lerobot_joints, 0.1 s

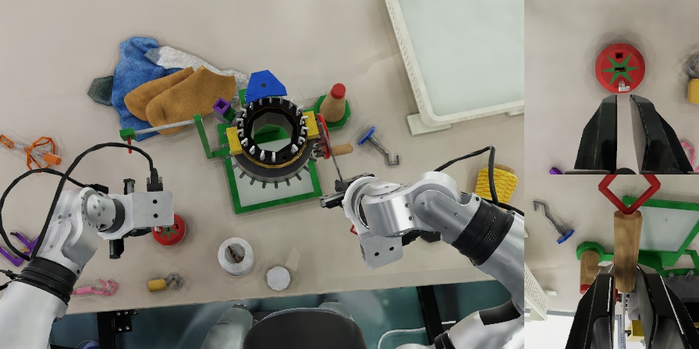R joints -129 -71 99 -14 -5 -48 61, 259 -88 187, 33 10 -94, -30 95 0, 13. L joints -103 95 -106 -10 -37 14 -62, 243 215 88, 4 -32 -95, -100 -6 -2, 10. Camera 90 39 927, 26 -1 -96, -4 -100 0
{"right_j1.pos": -128.8, "right_j2.pos": -71.0, "right_j3.pos": 99.0, "right_j4.pos": -14.2, "right_j5.pos": -4.7, "right_j6.pos": -48.3, "right_j7.pos": 60.6, "right_grip.pos": 17, "left_j1.pos": -102.7, "left_j2.pos": 95.2, "left_j3.pos": -105.7, "left_j4.pos": -10.4, "left_j5.pos": -37.1, "left_j6.pos": 14.1, "left_j7.pos": -62.2, "left_grip.pos": 12}

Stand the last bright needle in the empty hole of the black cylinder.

{"right_j1.pos": -128.6, "right_j2.pos": -70.8, "right_j3.pos": 99.1, "right_j4.pos": -14.0, "right_j5.pos": -4.6, "right_j6.pos": -48.9, "right_j7.pos": 60.5, "right_grip.pos": 0, "left_j1.pos": -101.0, "left_j2.pos": 95.2, "left_j3.pos": -106.4, "left_j4.pos": -8.3, "left_j5.pos": -39.1, "left_j6.pos": 13.0, "left_j7.pos": -61.7, "left_grip.pos": 12}
